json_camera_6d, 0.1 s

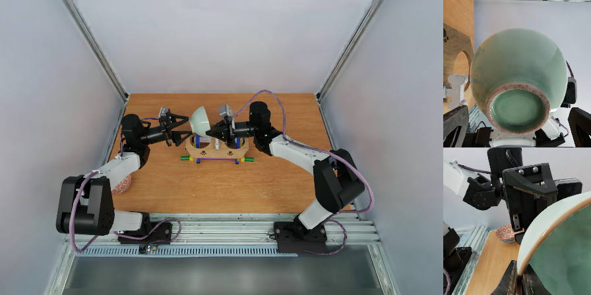R -46 -55 702, -100 8 3, -4 -77 63, 4. L -126 -77 726, 95 -27 17, 0 -52 -85, 82. Camera 858, 0 -51 -86
{"right": {"position": [-0.046, -0.055, 0.702], "rotation": [-0.074, -0.628, -0.775, -0.039, -0.774, 0.631], "gripper": 0.004}, "left": {"position": [-0.126, -0.077, 0.726], "rotation": [-0.320, -0.807, 0.496, 0.004, -0.525, -0.851], "gripper": 0.082}}

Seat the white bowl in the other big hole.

{"right": {"position": [-0.045, -0.056, 0.698], "rotation": [-0.068, -0.629, -0.774, -0.041, -0.774, 0.632], "gripper": 0.000}, "left": {"position": [-0.161, -0.066, 0.718], "rotation": [-0.319, -0.820, 0.476, 0.011, -0.505, -0.863], "gripper": 0.081}}
